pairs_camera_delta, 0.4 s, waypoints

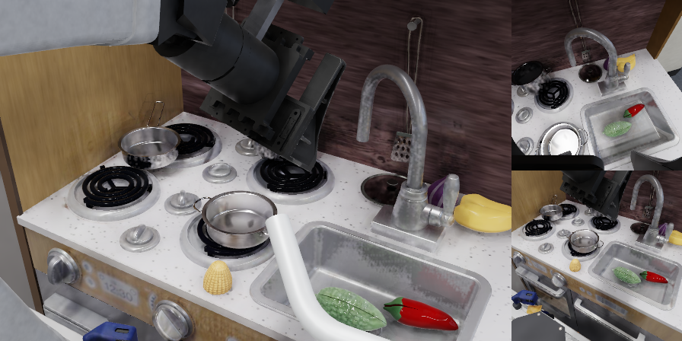R 24 -24 647, 55 27 79, 67 42 -61, 73. Camera 584, 0 -85 -53

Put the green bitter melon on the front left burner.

position x=+21 y=+42 z=+28 rotation rx=-4.1 ry=+15.1 rz=+16.9 grip=-6
